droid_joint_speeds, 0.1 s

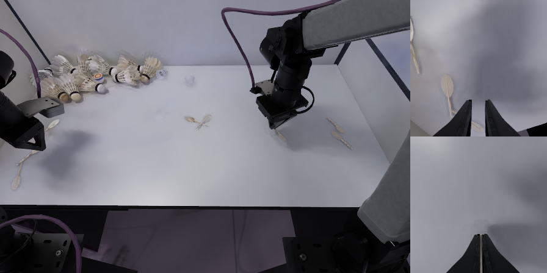R joints 17 108 68 -52 0 -7, 306 -219 36, -3 -1 -100, 40 -92 -1, 2. L joints 12 88 48 -50 0 42, 229 358 51, 0 -1 -100, -49 -87 1, 13. Camera -51 -51 495, 57 2 -82, 1 -100 -1

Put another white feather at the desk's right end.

[-0.43, -0.22, -0.30, 0.08, 0.00, -0.52, 1.00, 0.00, 0.00, 0.00, 0.00, 0.00, 0.00, 0.85]
